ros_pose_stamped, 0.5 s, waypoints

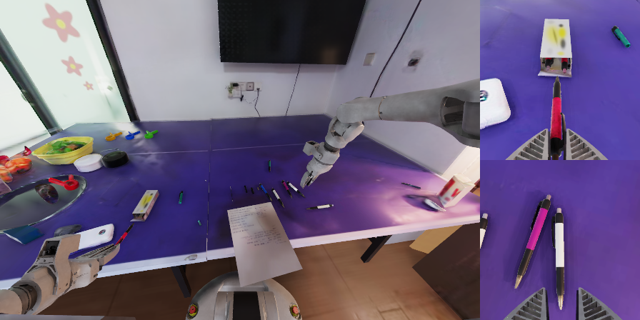R 492 -297 80, 22 11 -97, 44 -90 0, 27. L 187 450 56, 76 3 -65, 4 -100 1, 13. Base. Camera -113 27 610, 84 0 -55, 0 -100 1
right_pose: {position: {x: 0.4916, y: -0.2968, z: 0.0800}, orientation: {x: -0.967, y: -0.225, z: -0.120, w: 0.027}}
right_gripper: {position: 0.0271}
left_pose: {position: {x: 0.1868, y: 0.4498, z: 0.0564}, orientation: {x: -0.908, y: -0.020, z: -0.419, w: 0.005}}
left_gripper: {position: 0.0132}
base: {forward: 0.0000, left: 0.0000, turn_left: 0.000}

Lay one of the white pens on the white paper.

right_pose: {position: {x: 0.5271, y: -0.2795, z: 0.0394}, orientation: {x: -0.965, y: -0.231, z: -0.123, w: 0.026}}
right_gripper: {position: 0.0277}
left_pose: {position: {x: 0.2424, y: 0.4518, z: 0.0412}, orientation: {x: -0.910, y: -0.015, z: -0.414, w: 0.007}}
left_gripper: {position: 0.0000}
base: {forward: -0.0004, left: 0.0002, turn_left: 0.001}
